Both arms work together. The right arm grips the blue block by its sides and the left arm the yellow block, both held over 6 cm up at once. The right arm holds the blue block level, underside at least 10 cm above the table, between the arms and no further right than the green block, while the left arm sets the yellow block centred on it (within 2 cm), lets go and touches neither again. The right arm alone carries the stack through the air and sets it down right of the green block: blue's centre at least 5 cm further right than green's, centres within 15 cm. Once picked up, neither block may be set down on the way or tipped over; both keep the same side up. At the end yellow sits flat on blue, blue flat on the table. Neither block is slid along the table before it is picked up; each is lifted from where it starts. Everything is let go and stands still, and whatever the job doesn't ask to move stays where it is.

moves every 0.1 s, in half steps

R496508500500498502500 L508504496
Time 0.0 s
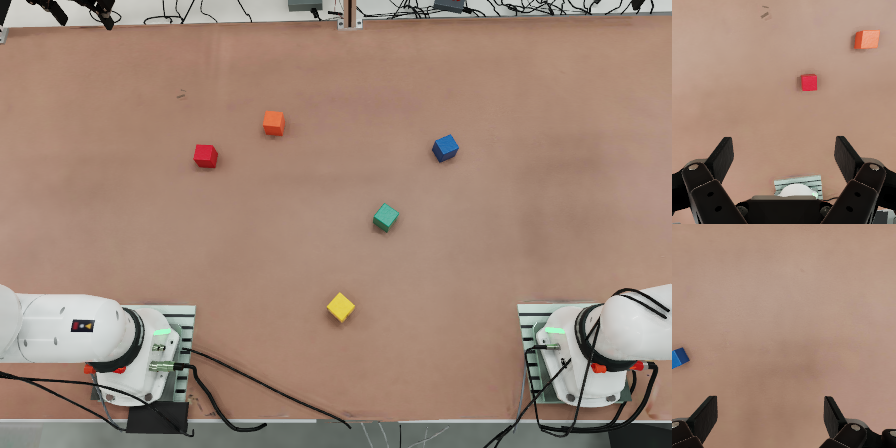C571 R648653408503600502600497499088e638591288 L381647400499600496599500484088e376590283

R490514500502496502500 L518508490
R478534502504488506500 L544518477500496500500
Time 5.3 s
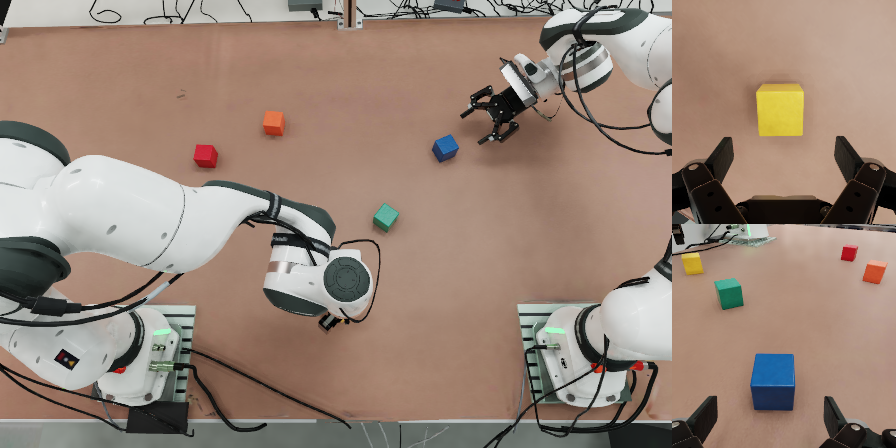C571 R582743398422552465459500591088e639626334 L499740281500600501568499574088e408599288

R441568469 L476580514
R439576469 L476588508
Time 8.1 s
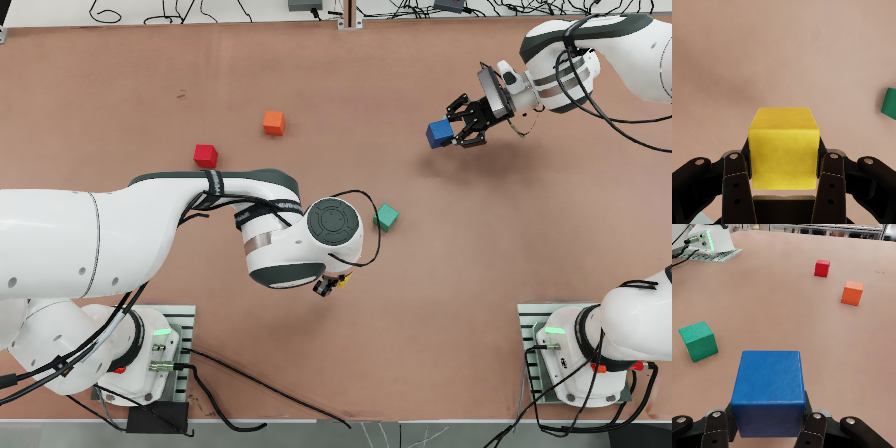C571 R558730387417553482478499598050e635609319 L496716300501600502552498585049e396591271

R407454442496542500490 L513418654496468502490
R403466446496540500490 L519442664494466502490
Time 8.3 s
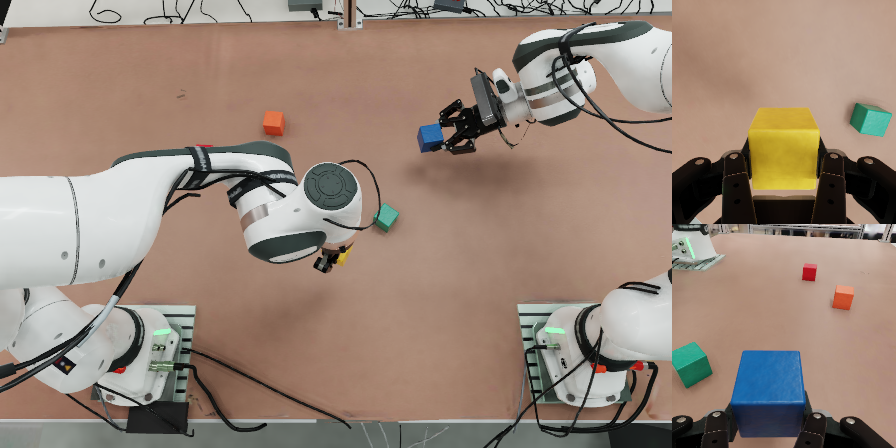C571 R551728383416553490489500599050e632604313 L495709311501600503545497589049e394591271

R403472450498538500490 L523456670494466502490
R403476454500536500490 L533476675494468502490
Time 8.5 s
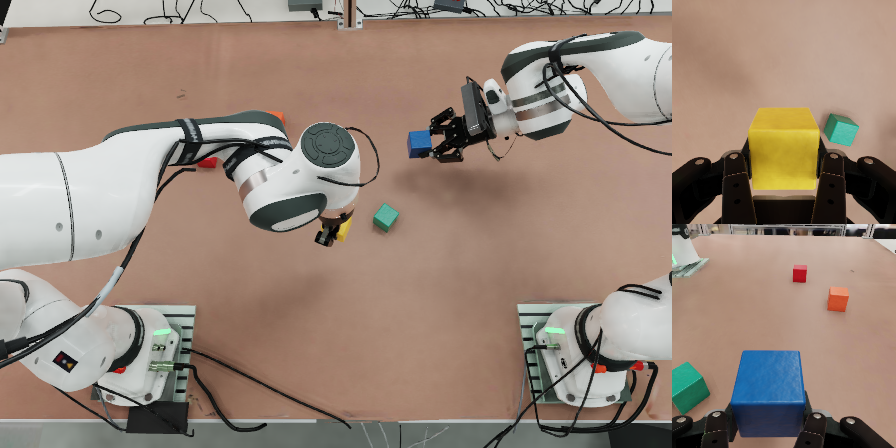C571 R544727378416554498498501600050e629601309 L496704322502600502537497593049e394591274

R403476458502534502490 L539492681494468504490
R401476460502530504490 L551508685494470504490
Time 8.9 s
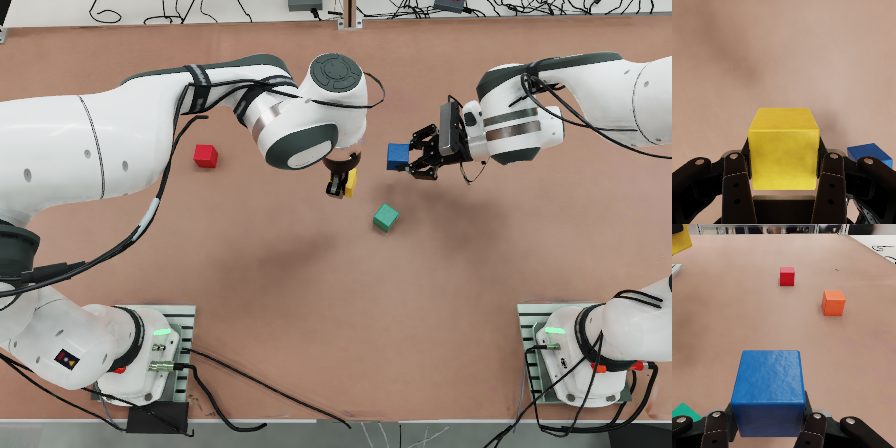C571 R530727369417555510512500599050e623599304 L500701346502600501525498597049e400596288

R404476472502518506490 L577534653496482506490
R416476483500512506490 L580538615498486506490
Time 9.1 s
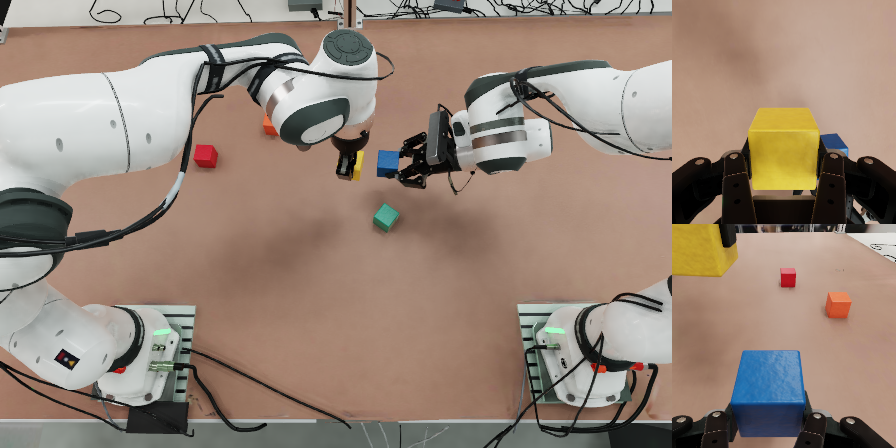C571 R525727364418555512515500599050e621599302 L504702355502600500523499597049e405600295

R426474493502508508490 L583540585498490506490
R438474507502508508490 L567538555500492506490
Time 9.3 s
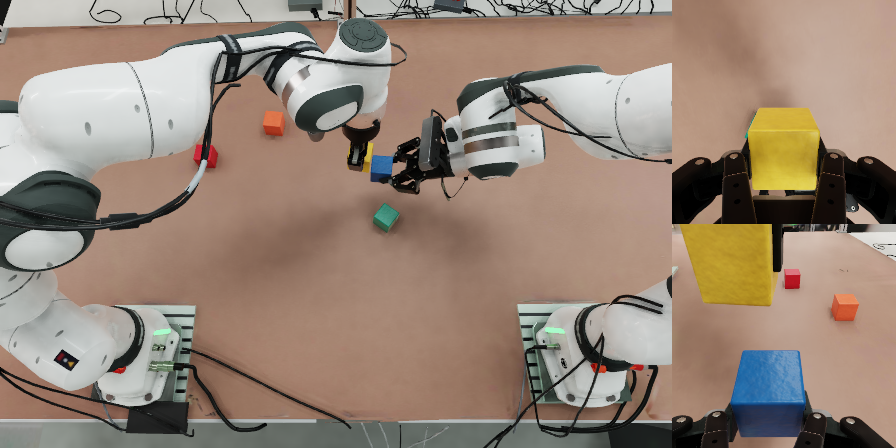C571 R521727362418556513515500599050e620599302 L510703359502600499522500598049e409605300

R448476515502508508490 L551532539502492506490
R458478521502508508490 L529526535502492506490
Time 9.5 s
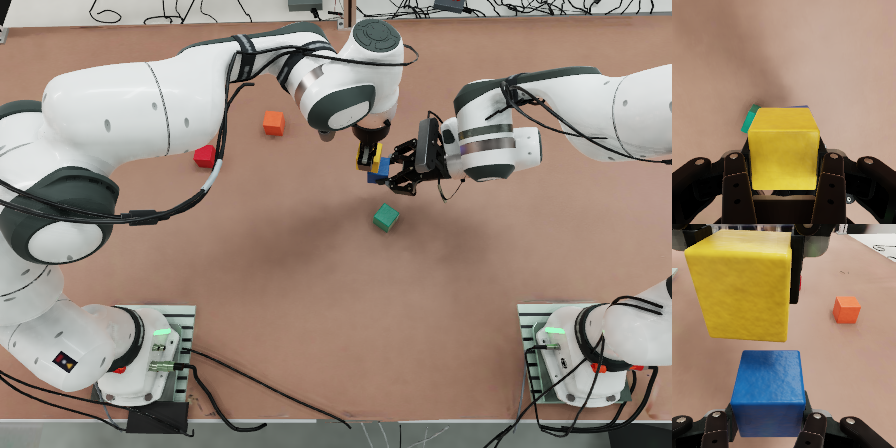C571 R520726361418555513516500599050e619599301 L514705360502600498522501598049e412608302

R464480523500506508490e482506502 L511520534502492506490
R468482525500506508490e484506502 L501516536504492506490
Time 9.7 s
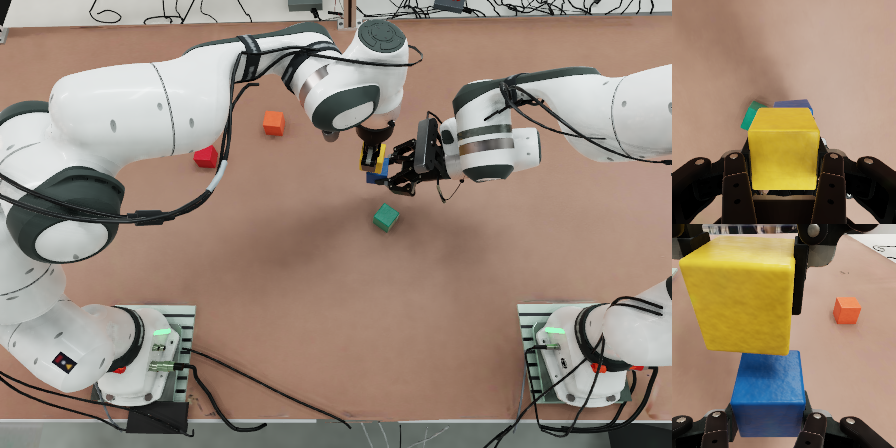C571 R519726361418556513516500599050e619599301 L516705359503600498522501598049e412608303

R468482525500506508490 L497518538504492506490
R468478525500506508490 L497520536504492506490
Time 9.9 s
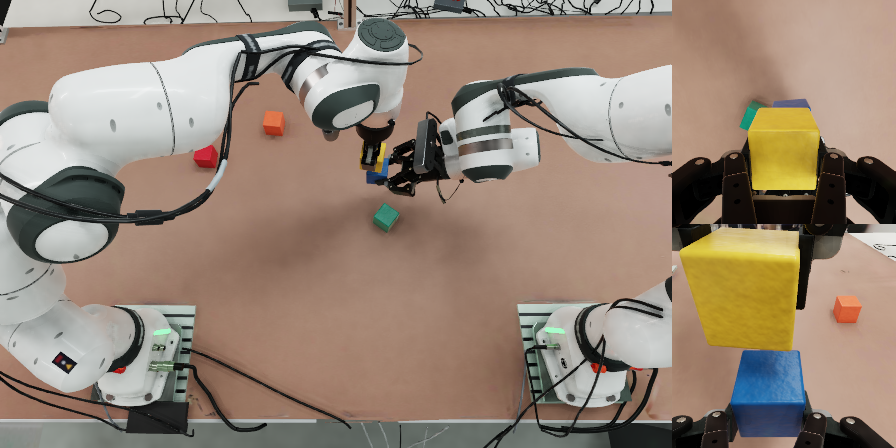C571 R519727361418556513516499599050e618599301 L515705360502600499522501598049e413609303

R468476525500506510490 L495520534504492506490
R472480522500506508490 L500518528502492504490
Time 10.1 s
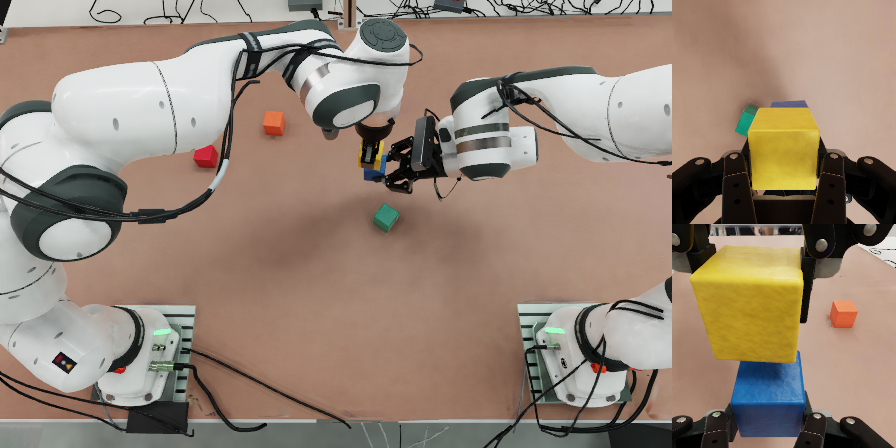C571 R517725363418555515517499599050e617599301 L515706362501600500520500598049e413609304

R480488514498504506490 L504514520
R490498506 L504508512
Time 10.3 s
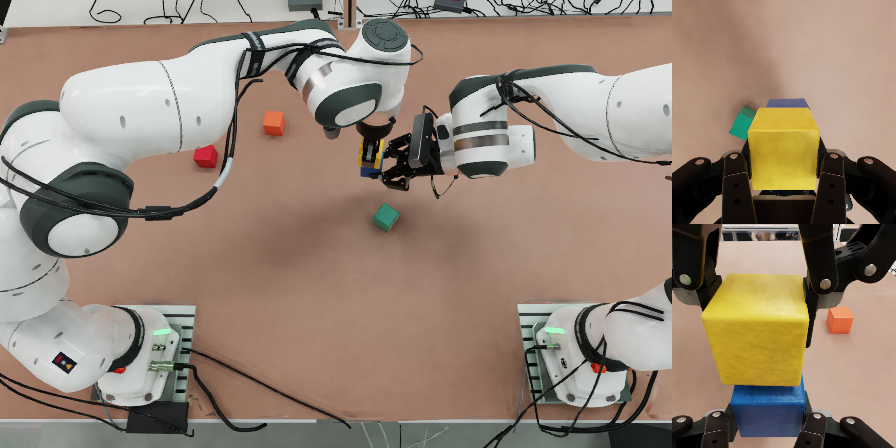C571 R516723364417553516518499598050e617599301 L515707364500600500518500598049e414611305

R496504502 L502502506
R500506500 L500496500
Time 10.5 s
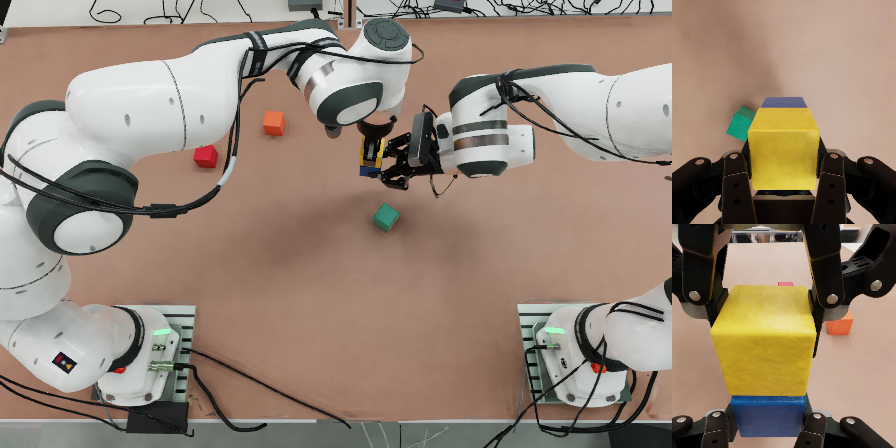C571 R515723364417553516518499598050e617599301 L515708364500600500518500598049e415612306

R500508500 L498494496
R500508498 L498494496
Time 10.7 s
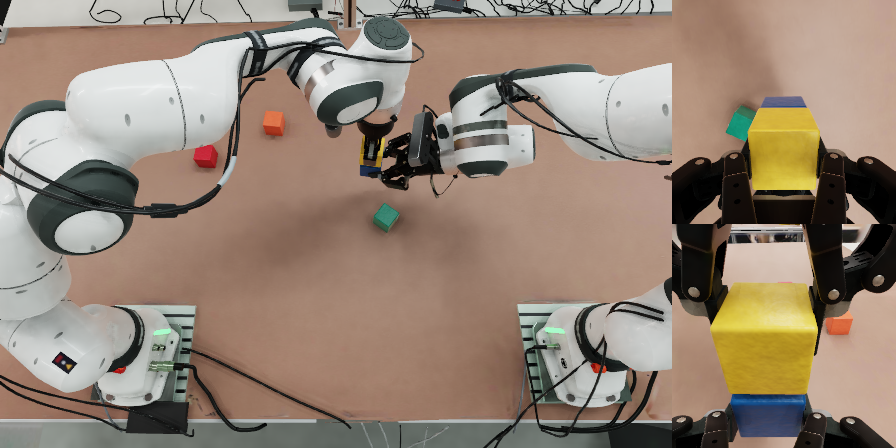C571 R515723364417553516518500598050e617599301 L516708365500600500518500598049e415612306

R500506500 L496496494
L496496496
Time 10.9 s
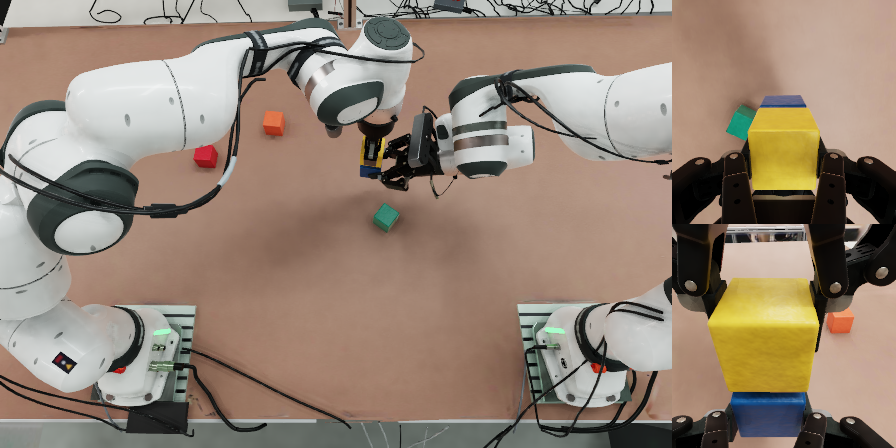C571 R515724364417553515518500598050e617599301 L516707364500600500518500598049e415612306

L494496496
L494496498
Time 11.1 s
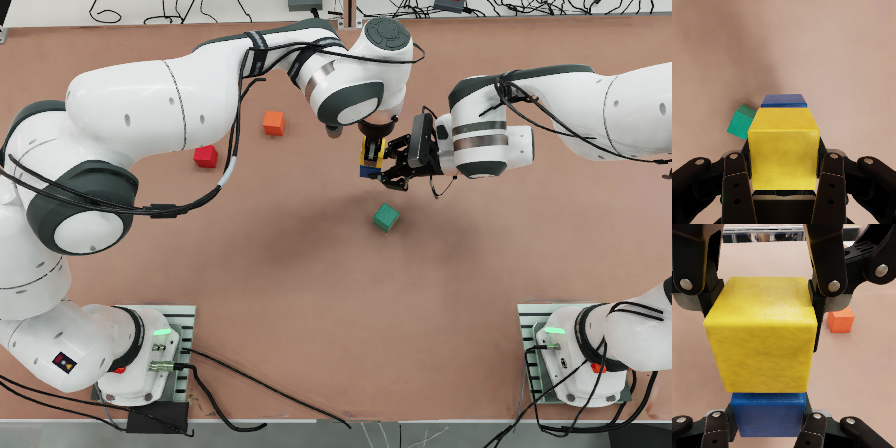C571 R515724364417553515518500598050e617600301 L516707364500600500518500598049e415612306

L494498498
L494498498
L494498498
L494498498
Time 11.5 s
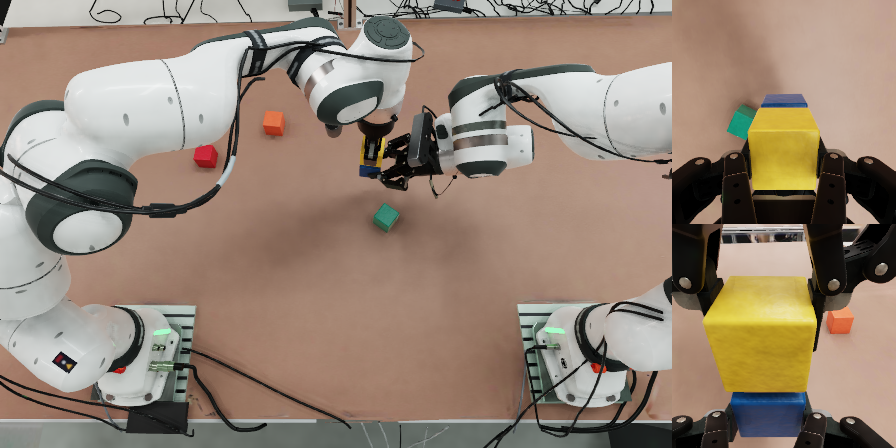C571 R515724364417553515518500598050e617600302 L516707364500600500518500598049e414612306

L496500498
L496502498
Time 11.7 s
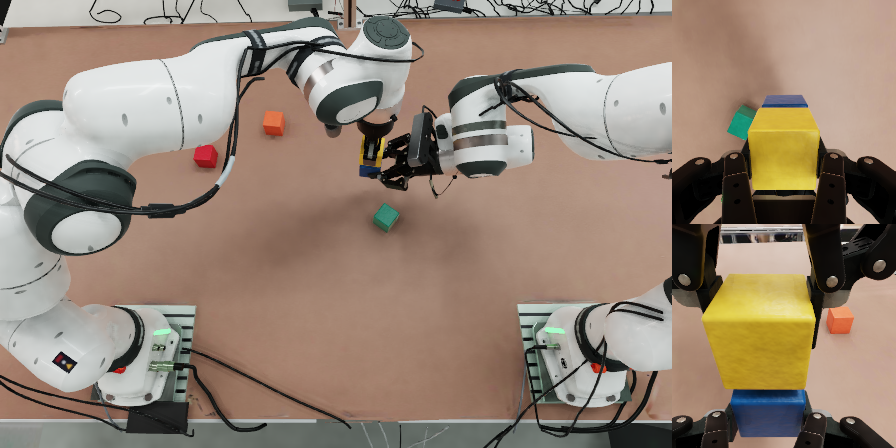C571 R515724364417553515518500598050e617600302 L515707364500600500518500598049e414611306

hold
hold
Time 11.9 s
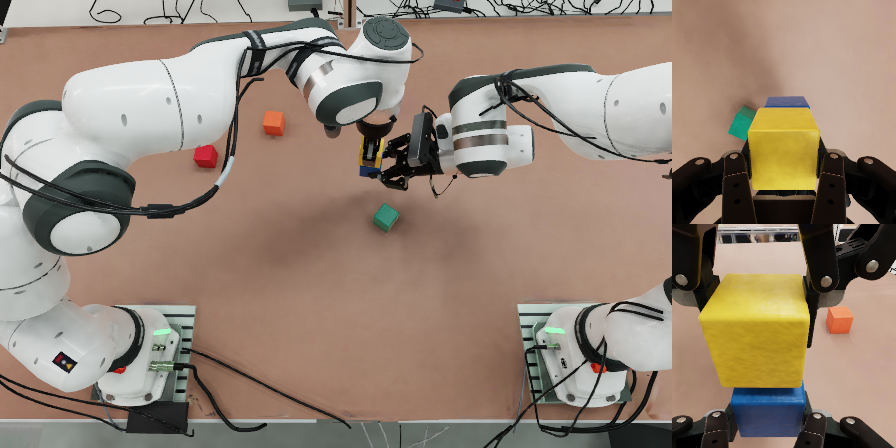C571 R515724364417553516519500598050e617600302 L515707364500600500518500598049e414611306

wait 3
L504504502
L504510502
L504516502
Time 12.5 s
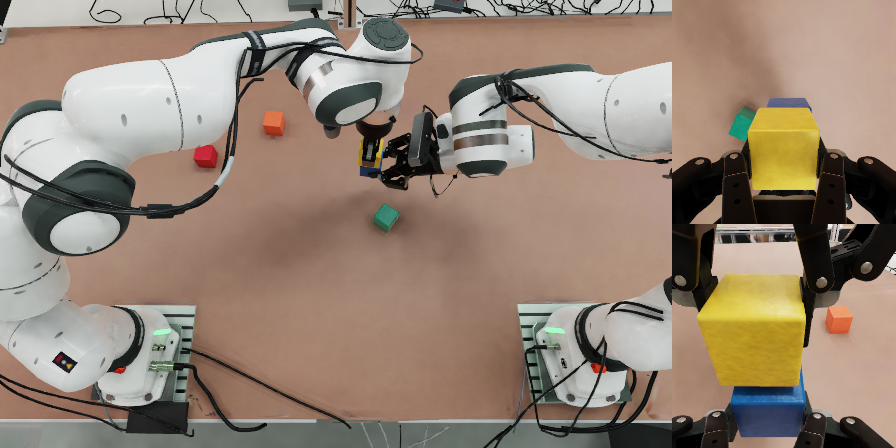C571 R515724364417553516519500598050e617600302 L515707364500600500518500598049e414611306

L506522502
L506520504
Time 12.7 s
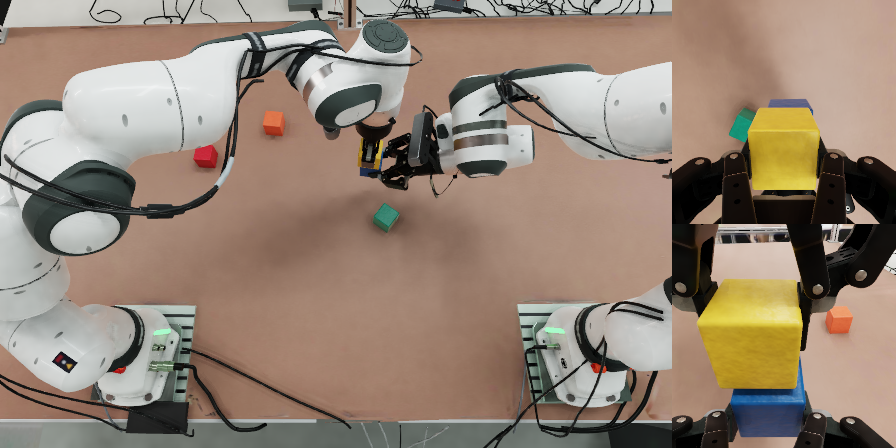C571 R515724364417553516519500598050e617600302 L514708363499600500518500598049e414611306

L506518506
L508516506
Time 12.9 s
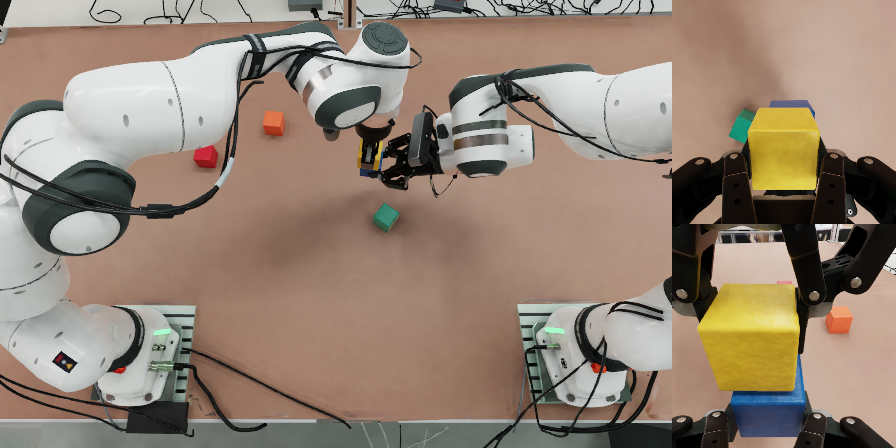C571 R515724364417553516519500598050e617600302 L514709363499600500518500598049e414611306

L508516506
Re490498490 L510514506
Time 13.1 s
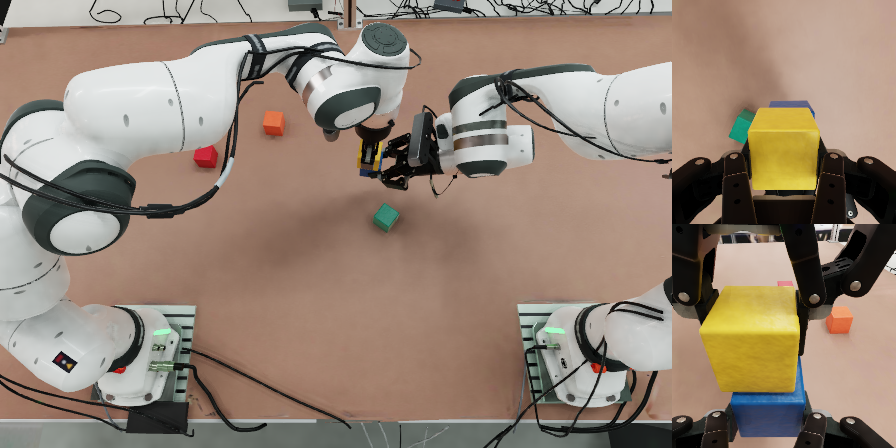C571 R515724364417553516519500598050e617600302 L514709363499600500518500598049e414611306

Re490498490 L510512506
L510512508
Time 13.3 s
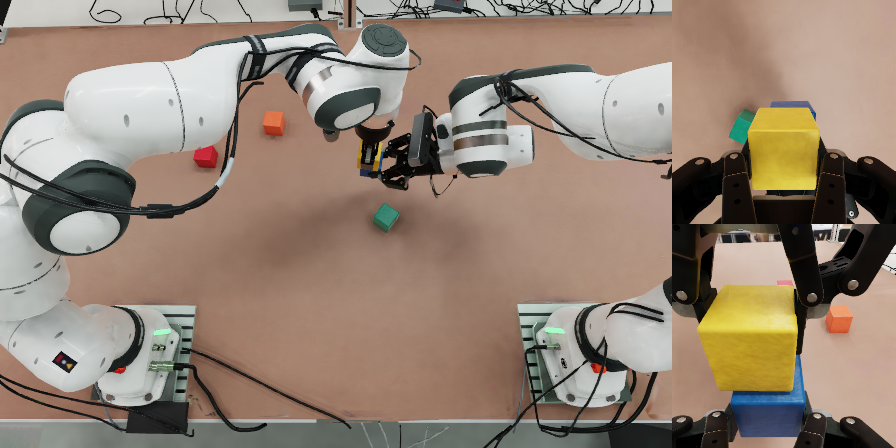C571 R516724364417553516518500598050e616600301 L514710363499600500518500598049e414611306

R498498496 L510510508
R498494496 L510510508
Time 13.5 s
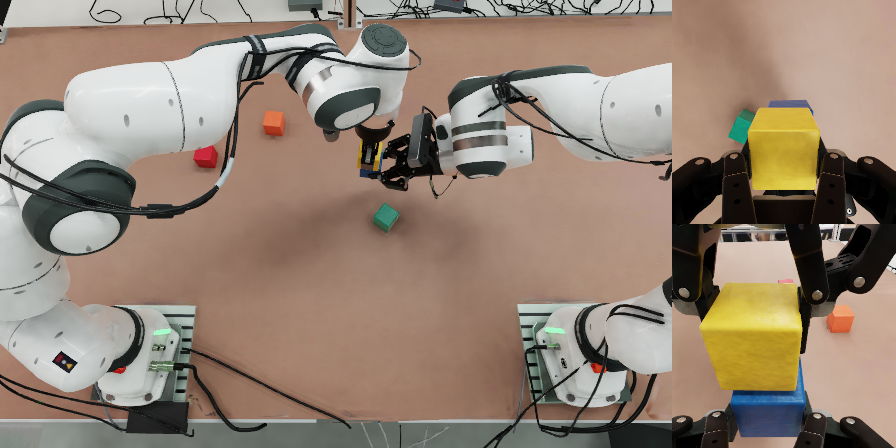C571 R515725364417553515518500598050e616600301 L514710363500600500518500598049e414611306

R500494498 L510510506
R502494500 L508510506
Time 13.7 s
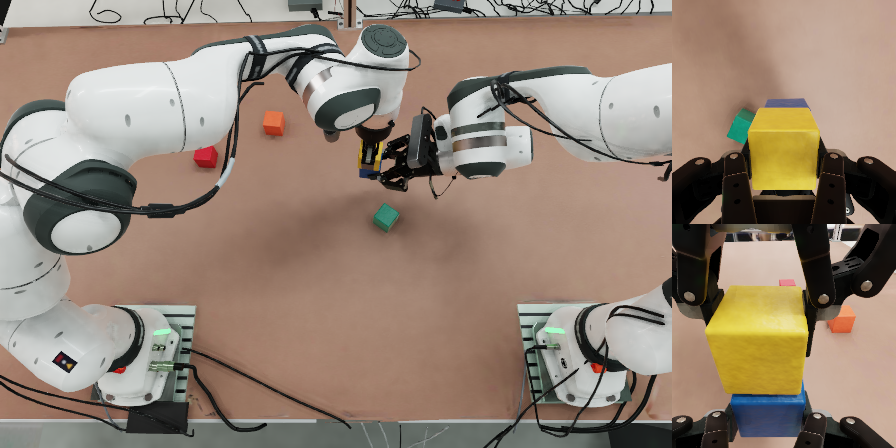C571 R515725364417553515518500598050e615600301 L515710364500600500518500598049e414611306

R502492502 L506508504
R502492502 L506502504500500500539
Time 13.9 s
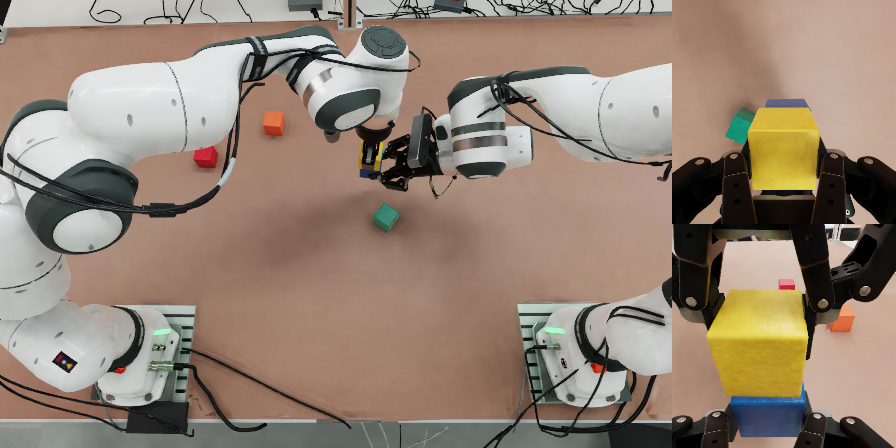C571 R515725364417553515518500598050e615600301 L515711364500600500518500598049e414612306

R500492500 L504500502500500500539
R500490500 L504500502500502502539
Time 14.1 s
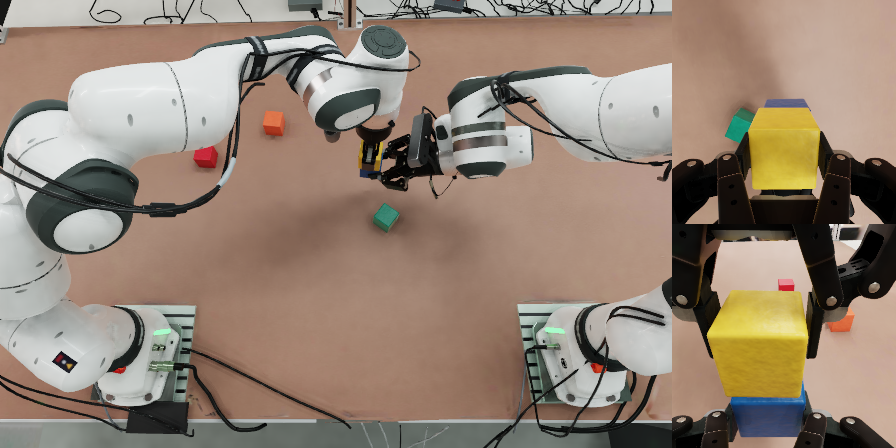C571 R515725364417553515518501598050e615600301 L515711364500600500518500598064e414612306

R500492498 L504500500500502502531
R500492498e492496486 L502488500500500502518
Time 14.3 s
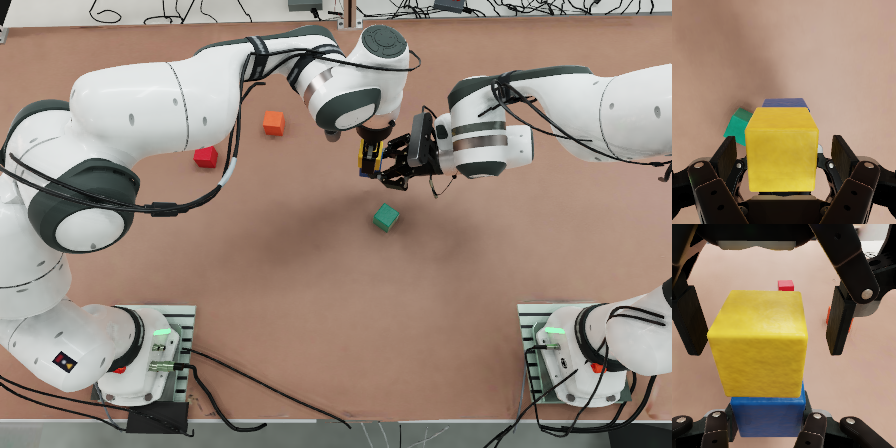C571 R515724364417553515519500598050e615599301 L515711365500600500518500598086e414612307

R500496498e492496486 L500474498498500502505
R502500496 L480440500
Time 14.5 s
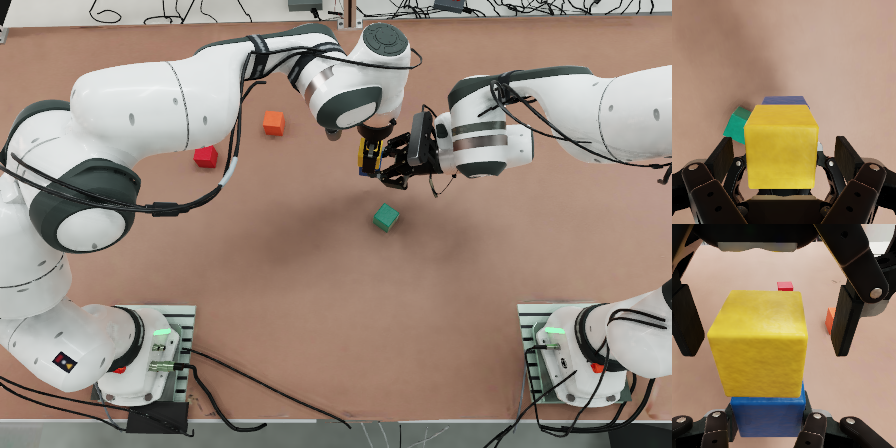C571 R515724365417553516519500598050e614599300 L516710365500600500518500598088e415612307

R502502494 L462412501
R514504494 L416400507
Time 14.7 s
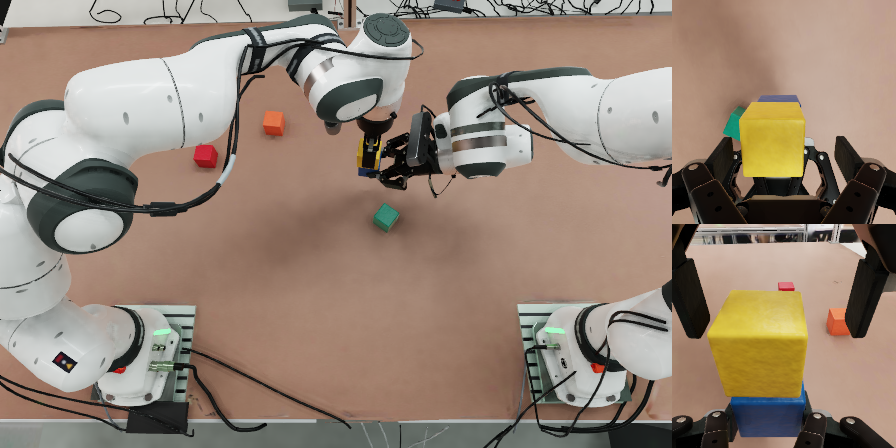C571 R515723364417553515518500598050e614599299 L514705367500600501517499599088e414611306

R526504492500496500490 L374398508
R550504487500488500490 L352418505
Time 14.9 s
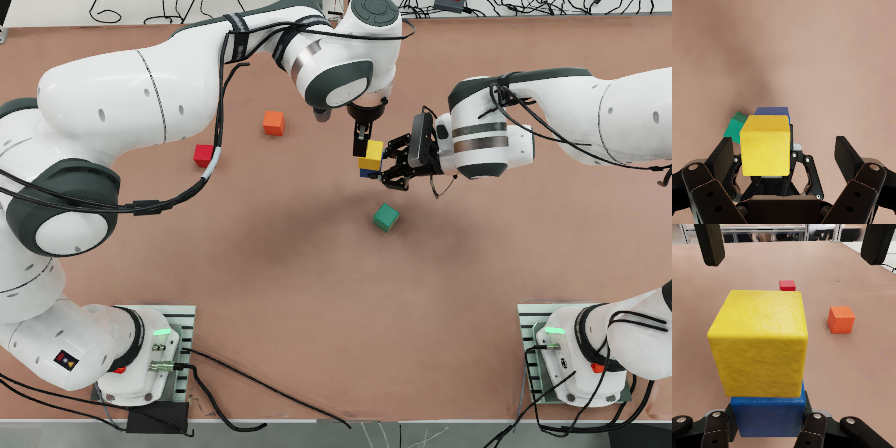C571 R516724363417553514517500599050e615599299 L508697370499600502517498599088e410607304

R572502481500482500490 L342442497496504500500
R602502474500472502490 L360466486496504500500
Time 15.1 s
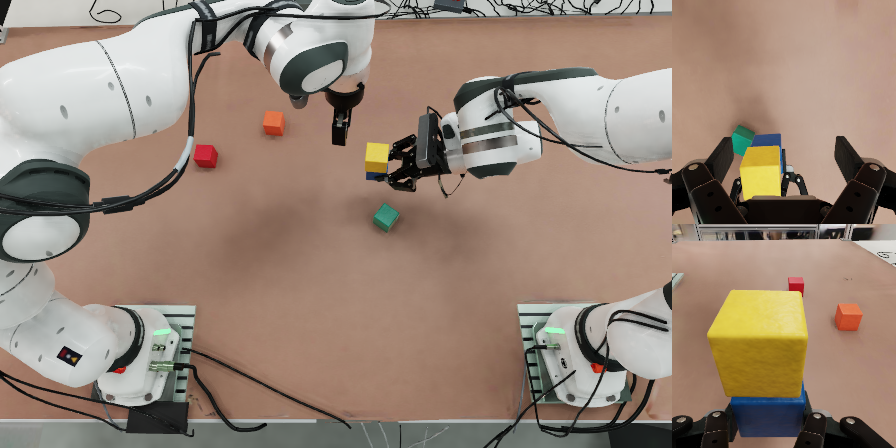C571 R519725362416554511513500599050e616598298 L500693373499600502517498599088e405604302

R623504468500464502490 L382482478496504498500
R633518464500456502490 L418492475496504496500
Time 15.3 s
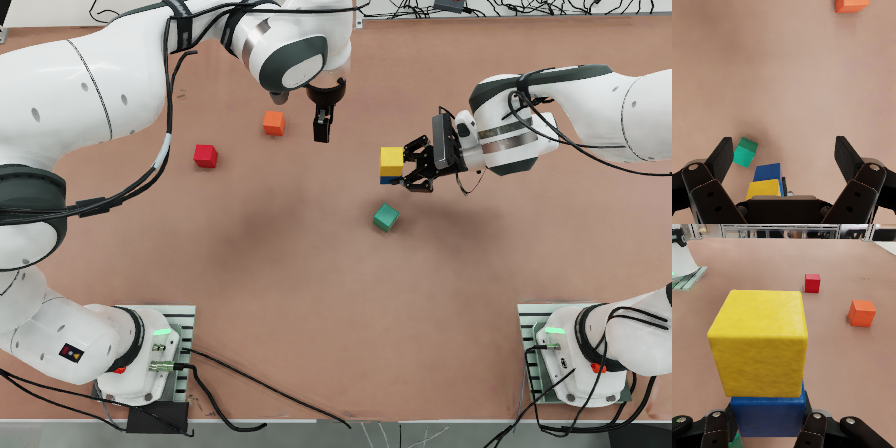C571 R530726359416554499499500600050e620597298 L490691373498600502517499599088e400599298

R631530464500452502490 L440496475496504496500
R611564470500452502490 L462498477496504496500
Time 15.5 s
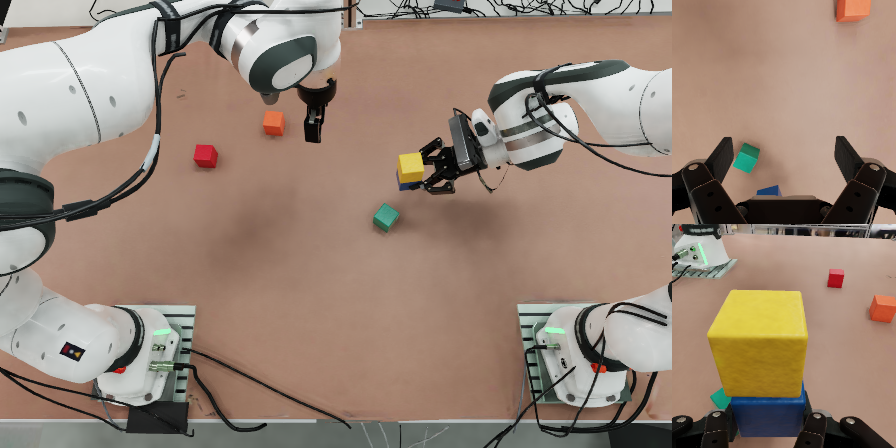C571 R541728356417554488486501599050e623597299 L486691373498600501517499599088e398598296

R590596476500452504490 L476498478496504496500
R552622487502464504490 L484498480496504494500
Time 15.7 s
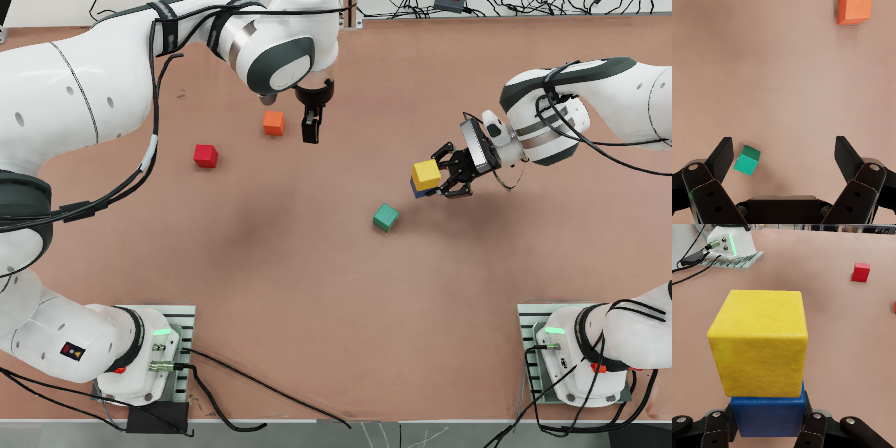C571 R549732353419555478475502597050e625598302 L485691373498600501517499599088e398598295

R524642500502474506490 L486496480496504494500
R502636510502486506490 L486496480496504494500
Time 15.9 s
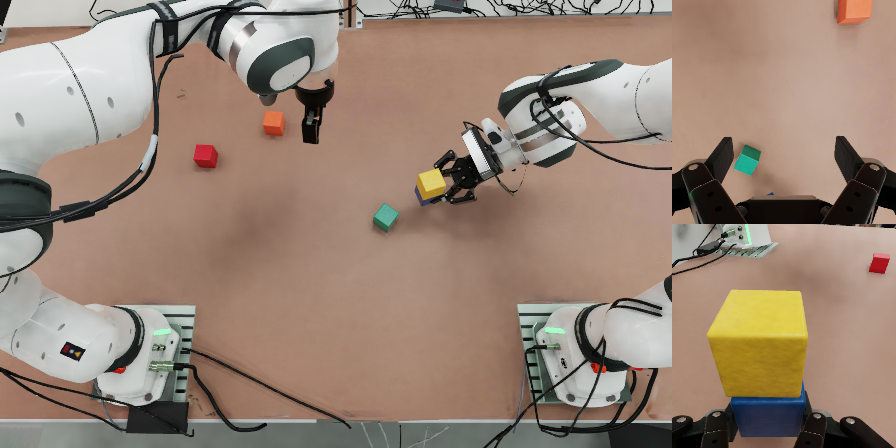C571 R552740351420555474470502595050e624602309 L485692372498600501517499599088e398598295

R492622516502490506490 L484494480496504496500
R490594522502496506490 L482494484
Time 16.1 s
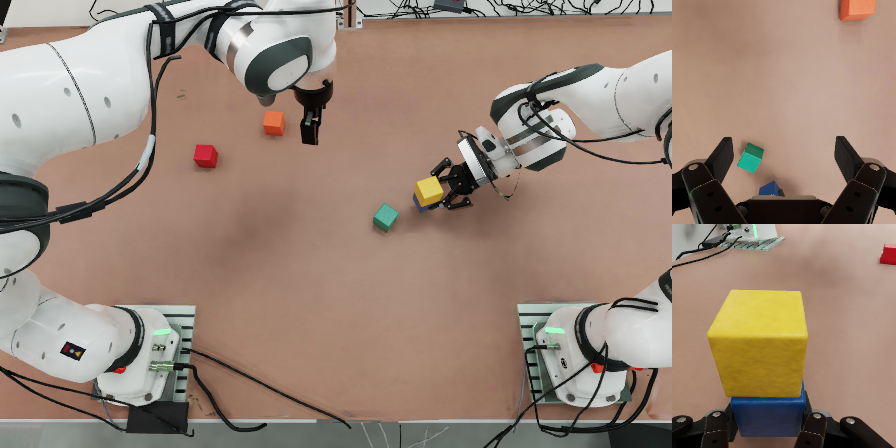C571 R552748350421554471467503594050e623607315 L485691371499600500518500598088e397597294

R492570526504498506490 L484496488
R494550526506500504490 L492498492
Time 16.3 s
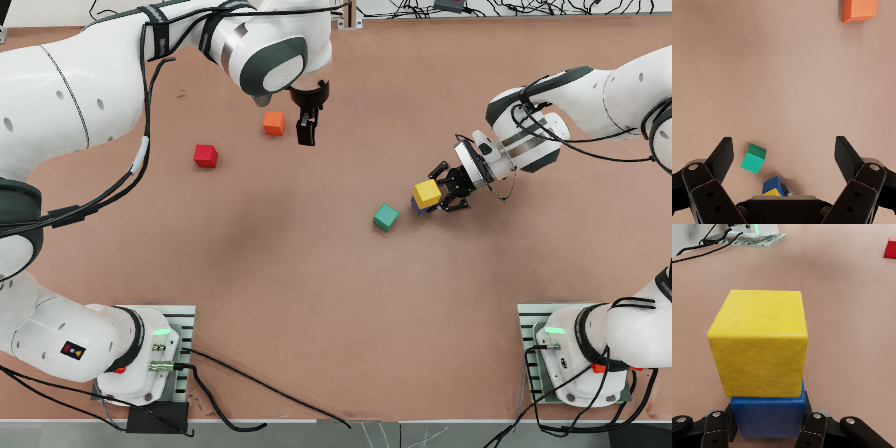C571 R551752351421553470467504594050e622610319 L483691371500600500518500598088e396596293

R494538524506500504490 L498502496
R496532522506500504490 L502504498
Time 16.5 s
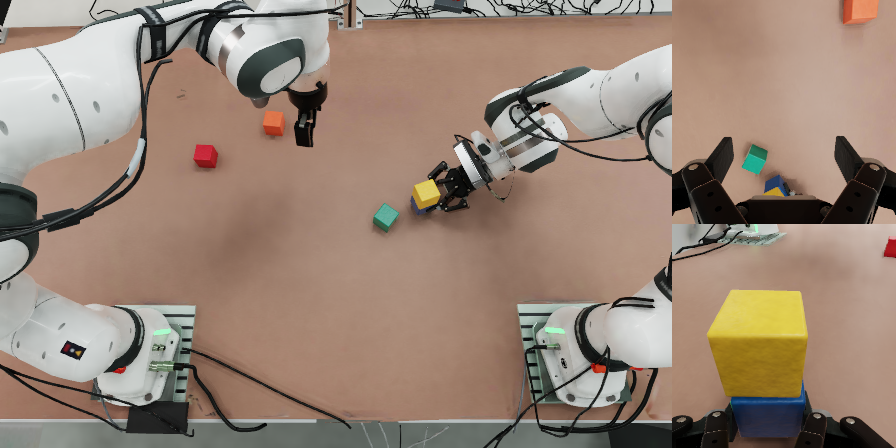C571 R551753351421553470467503594050e622611320 L483690370500600500519500598088e396596292

R496532520506500504490 L504504502
R496532518506500504490 L506502502
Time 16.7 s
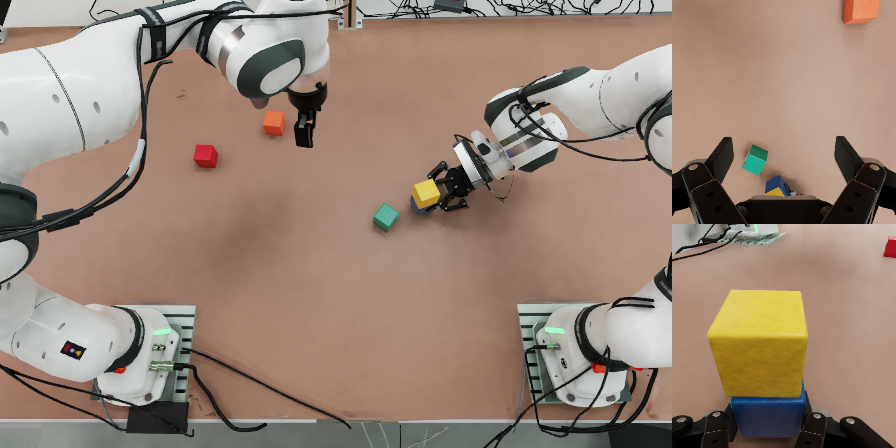C571 R551753351421553470467503594050e622611320 L483691370499600500519500598088e396596292

R496530518506500504490 L506502504
R496530518506500504490 L506502504
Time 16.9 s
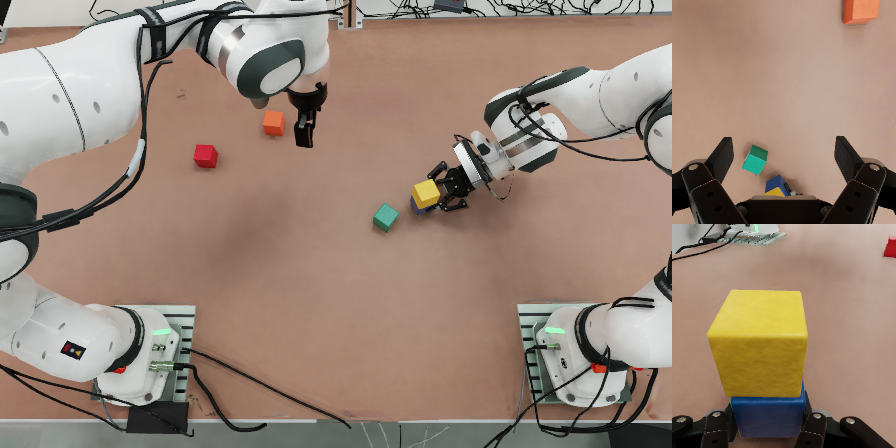C571 R551753351421553470466503594050e622611320 L483691370499600500519500598088e396596292

R496528518506500504490 L506502504
R496528518506500504490 L506502504
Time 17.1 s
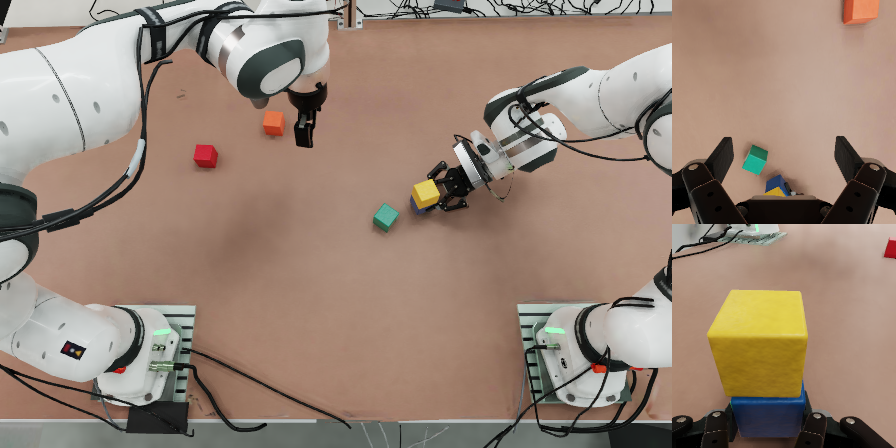C571 R551754352421553470466502594050e622612320 L483691370499600500519500598088e396596292

R498528516 L506502504
R498522512 L506502504
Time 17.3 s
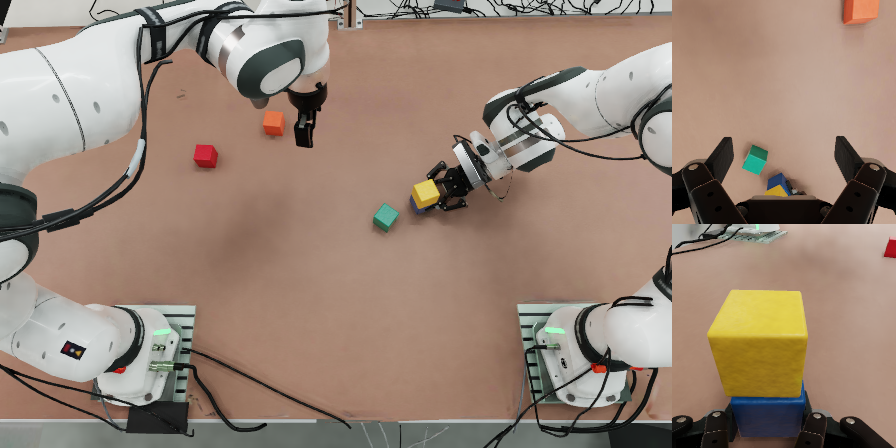C571 R551756353420553470465501594050e622613322 L483691370499600500519500598088e396596292

R496512508 L506502504
R494502504 L506500502
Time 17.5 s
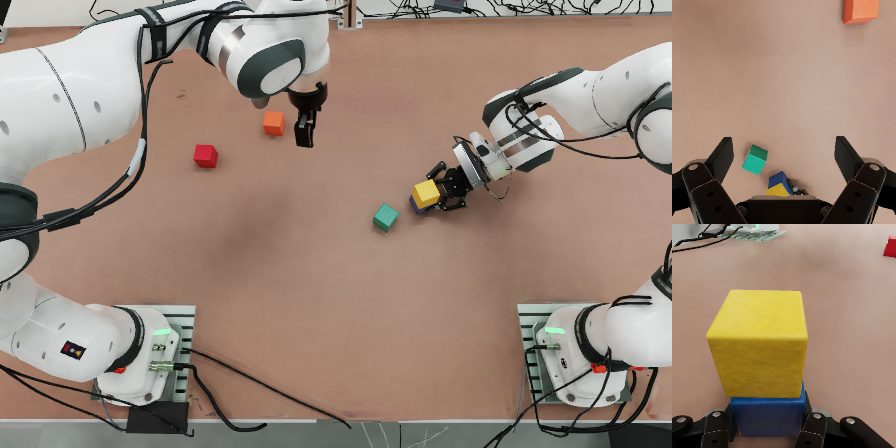C571 R551757353420552470465500594050e622615323 L483691370500600500519500598088e396596292

R494498502 L504500502
R494498500
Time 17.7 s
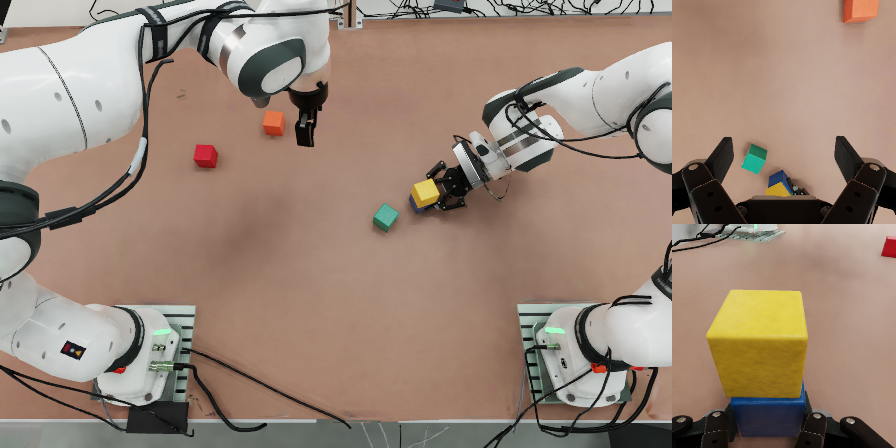C571 R551757354420552471466500594050e622615323 L483691370500600500518500598088e396596293

R496498498
hold
